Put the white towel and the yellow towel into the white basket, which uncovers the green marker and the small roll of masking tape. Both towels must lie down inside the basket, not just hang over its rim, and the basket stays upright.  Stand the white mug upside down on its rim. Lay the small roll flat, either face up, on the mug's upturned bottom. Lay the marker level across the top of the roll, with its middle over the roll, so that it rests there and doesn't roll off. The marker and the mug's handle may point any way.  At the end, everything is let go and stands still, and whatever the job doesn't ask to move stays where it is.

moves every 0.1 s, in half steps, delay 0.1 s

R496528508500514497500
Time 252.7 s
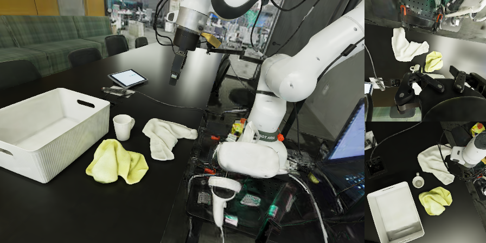C531 R500556399485599493489491401088e624459390

R491556519498526494500
R490556517498526494500
R486570525500532493500
R484578529499538491500
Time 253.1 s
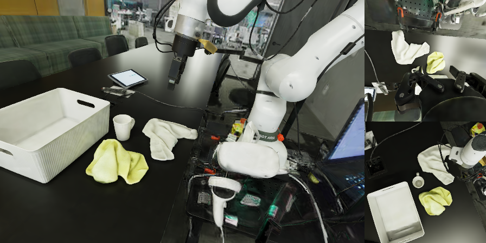C531 R499563401487599494479491403088e620457391

R484568526498534494500
R484576526497538492500
R483580527497542492500
R483568524498536494500
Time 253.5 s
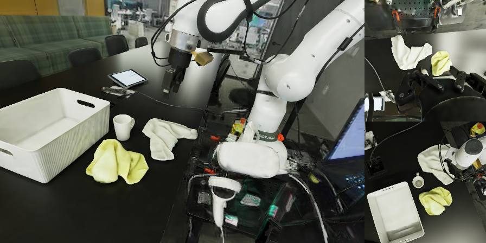C531 R498573404489599495462491408088e609454390

R483576524500538493500
R482580526500542493500
R482568523498536494500
R482576526498538494500
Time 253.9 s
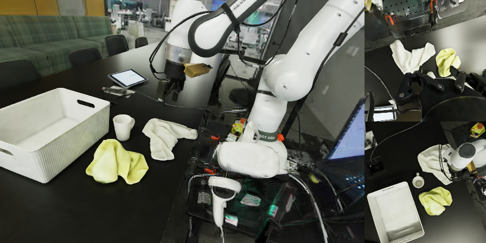C531 R497584408492600497446493416088e597452392

R478580528500542493500
R479568525500536493500
R475574528500538493500
R471580531501540492500
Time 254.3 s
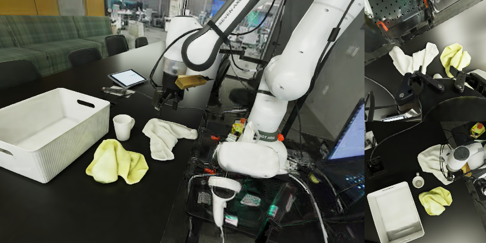C531 R496595410495600497431494428088e584452394

R472568530503534493500
R472576530503536493500
R472578530501536494500
R473572527501534494500
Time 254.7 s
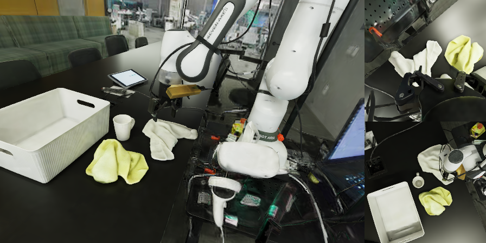C531 R494605414497600499419498441088e571454399

R476568522501526494500
R478560518500518497500
R483550517502512499500
R484542516502510499500
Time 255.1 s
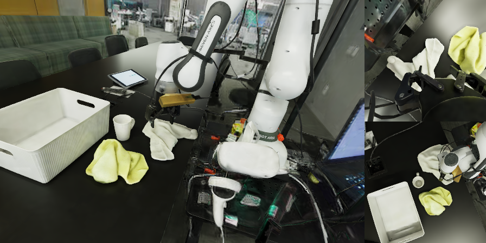C531 R493614415500600499413499450088e560457404

R486532515502508499500
R487526512
R487522509
R486522508
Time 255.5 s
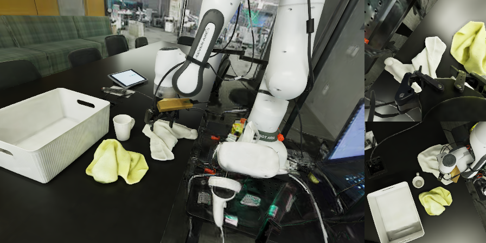C531 R493619416501600499412500452088e555459407

R487520507503504500500
R487518507
R487512507
R487506507
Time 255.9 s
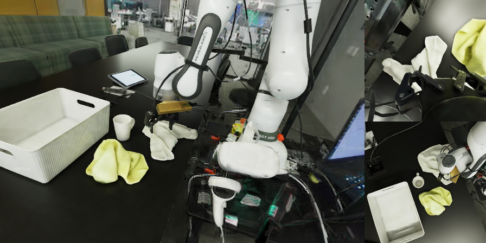C531 R492621416501600499412500453088e552461408

R489502508
R489500508
R492500506
R495500504
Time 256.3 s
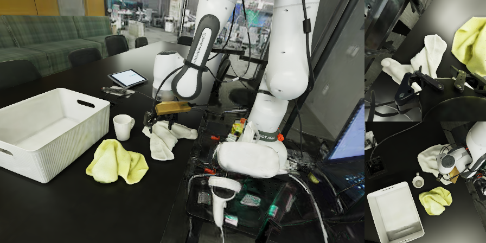C531 R491621417500600500411500454088e552461408

hold
hold
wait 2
R500528500
R500552500
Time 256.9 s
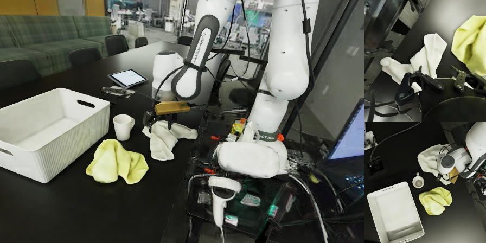C531 R491622417500600501411500454088e550462408

R500556500
R500562500
R496556501
R494550502
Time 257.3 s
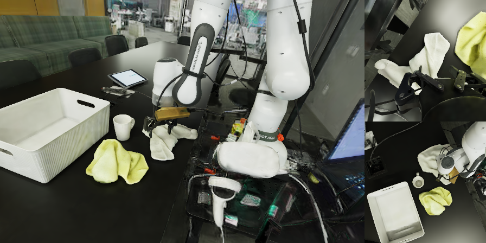C531 R491630417500600501411500454088e544466409

R494540502
R496534501
R496526501
R497524500
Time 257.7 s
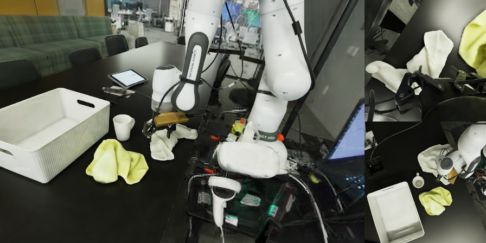C531 R491635418500600500411501454088e538470410

R497522500
R497520500
R498520501
R498514501
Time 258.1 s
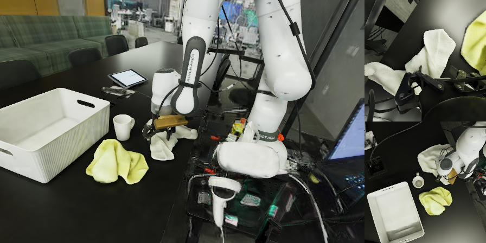C531 R491638418500600501411501454088e536472410

R500512500
R502510499
R502508496
R502508496
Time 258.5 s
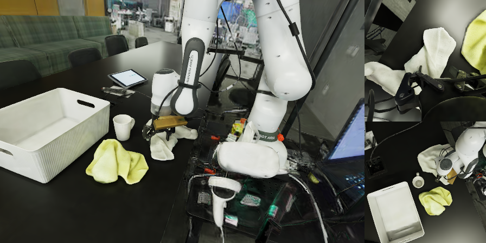C531 R491638418500600501411500454088e535473410

R502508496
R503508498
R503508498
R503506498
R503506498
R503506498
R503506498
R503506498
R503506498497500500460
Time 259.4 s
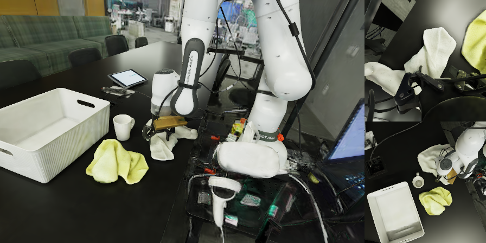C531 R491639418500600501411500454088e535473410

R503506498497500500460
R502506496497500500460
R506510491497500500460
R508514487498498497460
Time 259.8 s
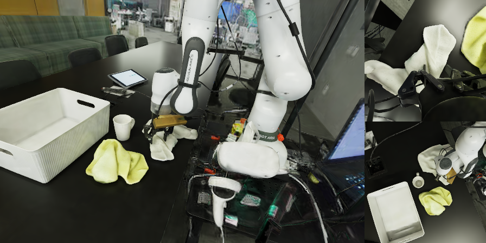C531 R490638420499600501411500455057e536473411

R510516483498498497460
R512516482498498497460
R510516483498498497461
R508514484496498498471
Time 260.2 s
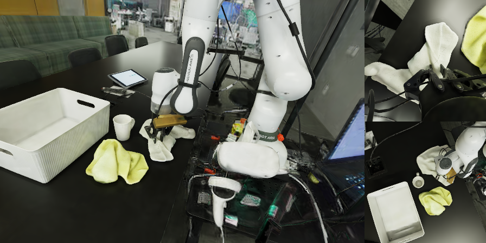C531 R490638419499600501411500455023e536473411

R507514485496498498477
R506512491496498498484
R504510495499500498490
R504508495499500498490
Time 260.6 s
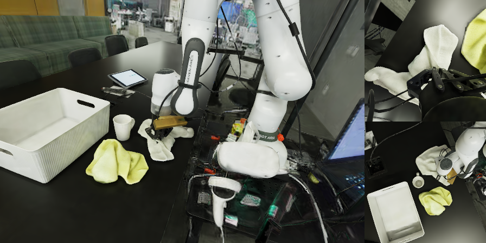C531 R490638418499600501411500454010e536473410

R504508495499500498490
R504508495
R504508495
R504508495
R504508495
R504476495
R504444495499498498490
R502398496500492500490
R500354497501488502490
R504318502502482503490
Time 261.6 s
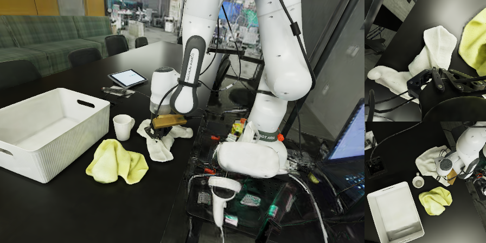C531 R488633417499600501412500452010e541469409

R516346506501486502490
R525342507502484503490
R528340505504482502490
R526328501504478502490
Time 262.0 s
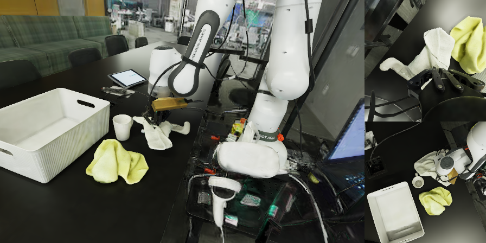C531 R486613418498600502415499447010e557459405

R524362500502482503490
R525354497502482503490
R529352496502480503490
R524336495502478503490
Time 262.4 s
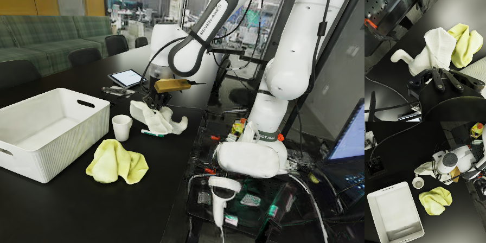C531 R485595418496600504420499440010e574453398

R517322493502476503490
R498318487502470506490
R483320483503466508490
R456336477503460508490
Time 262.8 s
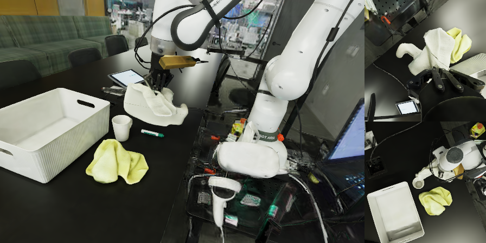C531 R483571419492599508428500431010e589451393

R435352475503458508490
R424390476502458506490
R419420480501460504490
R417444484501462502490
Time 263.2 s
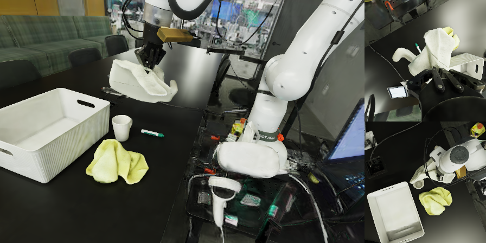C531 R471553416484598509442499419010e593451392

R437466488500470497490
R432478488500472497490
R426482487503470498490
R413480486506468501490
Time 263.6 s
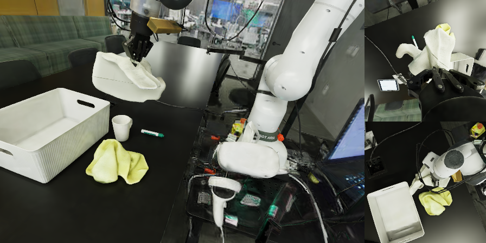C531 R461550414482598508452499412010e586451394

R429482487506472501490
R422484487504472502490
R416484486505470504490
R405484485506466505490
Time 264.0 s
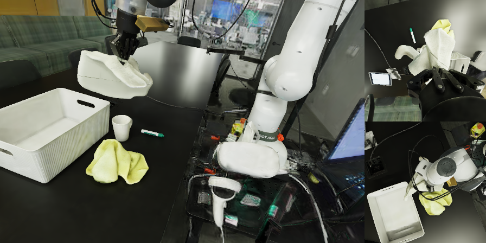C531 R450550413480598508463500407010e577452396

R422484487505472504490
R419484487505472504490
R415484488505470504490
R403480486505468506490
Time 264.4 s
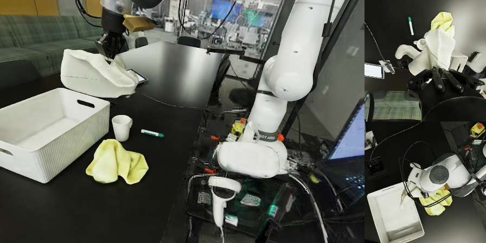C531 R438550411477597508474502404010e568454398

R421482486504472505491
R416482486505472506491
R411480486506470505491
R402478484507468507491
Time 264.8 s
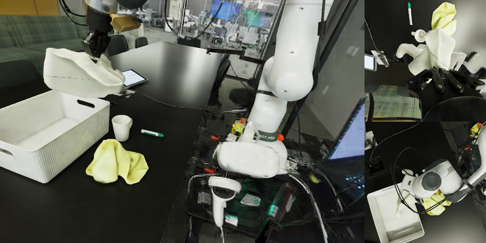C531 R426551410474596508485504401010e559457400

R421478486504472505491
R416480486504472505491
R411478486505470506491
R399476484506468508491
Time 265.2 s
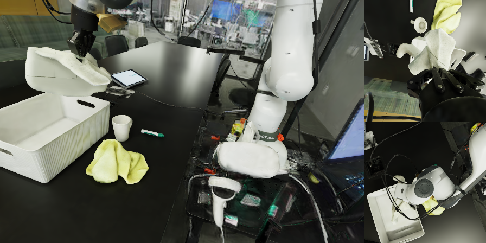C531 R415551408471595507496506400010e550461401

R418476485505472506491
R413478486505472506491
R409478487506470505491
R399476484506468505491
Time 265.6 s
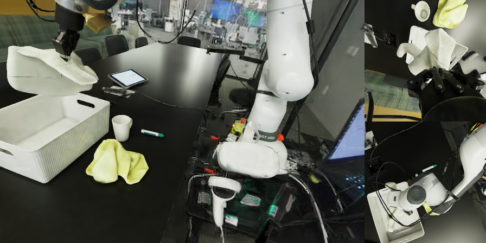C531 R403551406467594506507508401010e541467402

R418476485505472504491
R423496486504474502491
R427512488503474500491
R423526489504472499491
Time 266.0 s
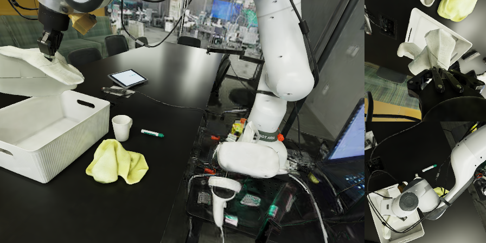C531 R392554405464593504518511402010e533474403

R441516490502478499491
R458528493500484497491
R474538494499488496491
R482550496501490494491
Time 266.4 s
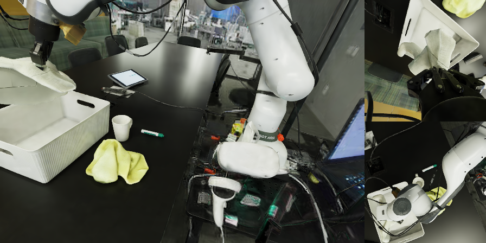C531 R385564404465594503524511404010e525482404

R488534497500490497491
R488538497500492497491
R489542498500492497491
R490550500500492497491
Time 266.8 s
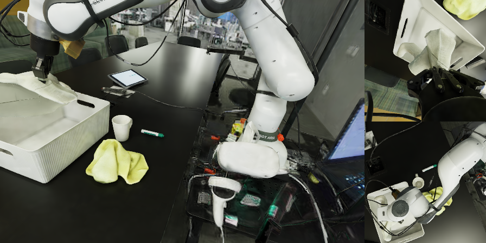C531 R385575403469595502525510404009e521488404

R488534501500492500491
R485540503500494500491
R484544504500494500491
R484552504502494499491
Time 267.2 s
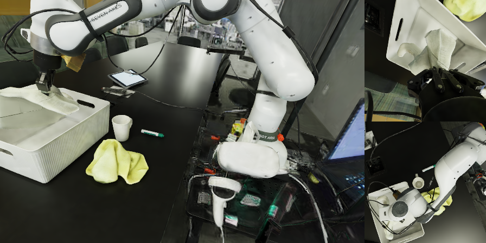C531 R385587403472596501526509404009e518493404

R484534504501494502491
R475538506501494502491
R469536508501494502491
R465536510501494502491
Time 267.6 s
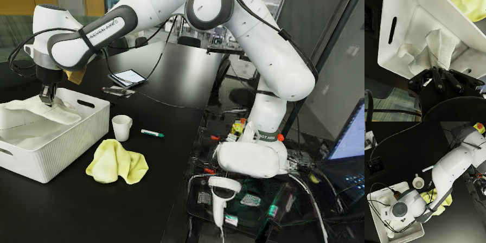C531 R384599403474597501526509404009e515500404

R467524509502494503491
R464516509501494504491
R465508510501494504491
R465504510500494503491
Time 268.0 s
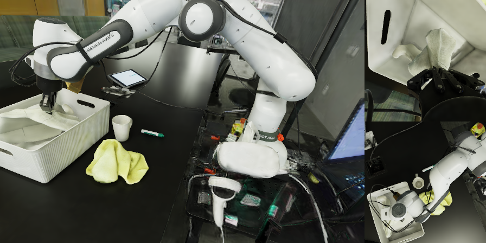C531 R382607404474597502527509404009e512507404

R468500511500494503491
R471496508
R476492508
R477488506
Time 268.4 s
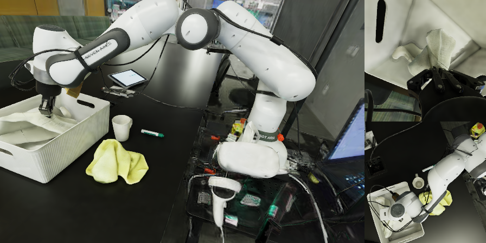C531 R379611404473596501527509404010e510513404

R479486505
R482484506
R485480506
R487474507
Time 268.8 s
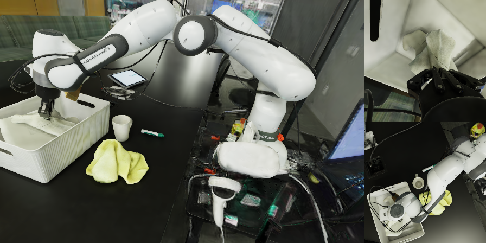C531 R378614405473596501527509404010e509516404

R489470505
R492466506
R492466506
R494470505
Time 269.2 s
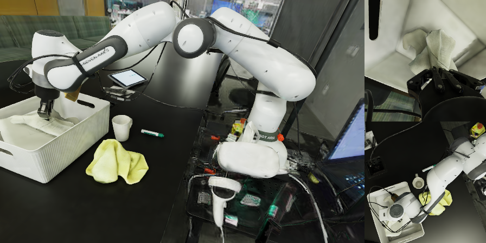C531 R377613405472596502528510404010e509518404

R498478501
R502488499
R505496496
R505498496
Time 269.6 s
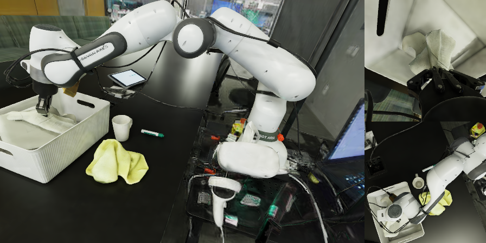C531 R376610406472596501529510405010e509518404

R505500496
R504498499
R504498499
R504498499
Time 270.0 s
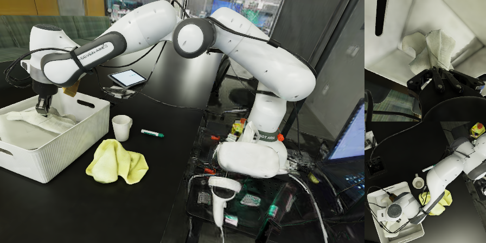C531 R376610405473596501529509405010e509517404

R504500499
R504500499
R504500499
R504500499
R504500499
R503502500
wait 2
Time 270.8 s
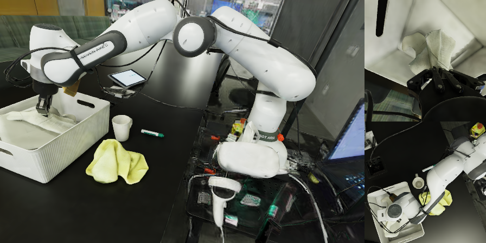C531 R376610405473596501529509405010e509517404

hold
hold
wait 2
R497500500501502502540
R497500500501502502540
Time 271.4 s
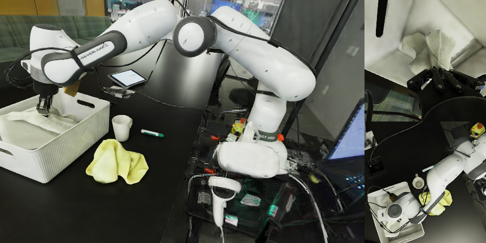C531 R377610405473596501529509405010e509517404

R497500500501502502540
R497498500501502502540
R498500501500502500540
R498500501500502500540
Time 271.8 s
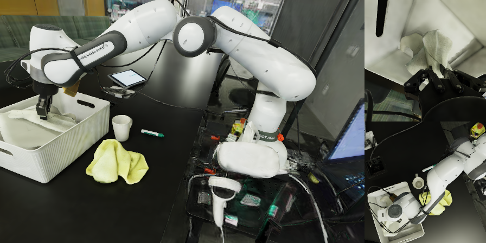C531 R376610405473596501529509405039e509517404

R498500501500500500540
R498500501500500500540
R500500500500500500531
R500500500500500500522
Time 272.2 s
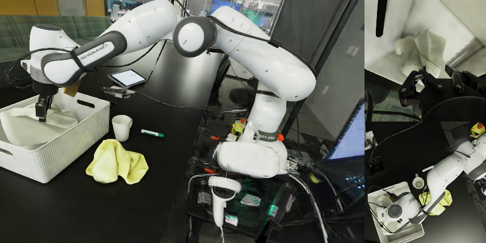C531 R376610405473596501529509405074e509517404

R500500500500500500513
R500500500500500500505
hold
hold
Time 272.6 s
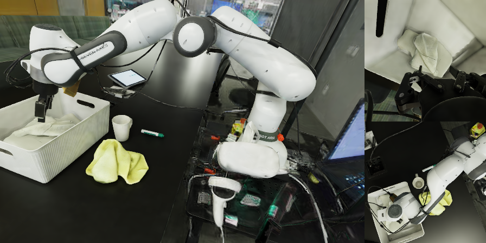C531 R376610405473596501529509405088e509517404

hold
hold
hold
hold
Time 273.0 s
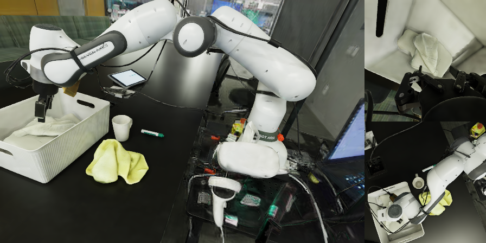C531 R376610405473596501529509405088e509517404

hold
R500458500
R500414500
R511372502504494499500
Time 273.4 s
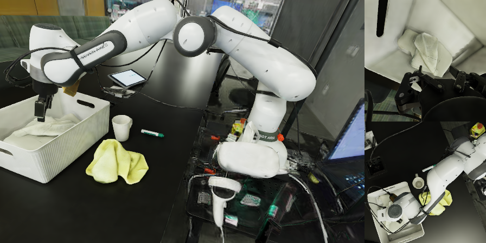C531 R375607405472596501528510405088e510514404

R527348500508488497500
R556362499515474494500
R580384502521462492500
R597422504527454490500
